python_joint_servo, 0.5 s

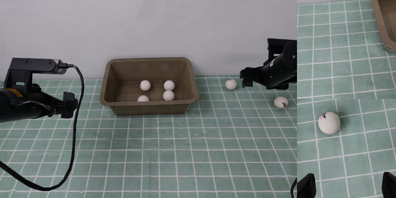R joints 3 108 -76 -8 31 16, 477 -294 124, 51 -4 -86, -14 -99 -3, 62. L joints -4 75 -43 -12 18 11, 355 258 191, 70 -8 -71, -11 -99 1, 99. Camera 10 22 557, 69 2 -72, 0 -100 -3
right.servo_j([0.053, 1.892, -1.321, -0.131, 0.534, 0.287])
right.gripper.move(0.062)
left.servo_j([-0.067, 1.309, -0.756, -0.216, 0.310, 0.197])
left.gripper.move(0.099)

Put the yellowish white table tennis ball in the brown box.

right.servo_j([-0.207, 1.942, -1.227, -0.026, 0.390, 0.030])
right.gripper.move(0.063)
left.gripper.move(0.100)
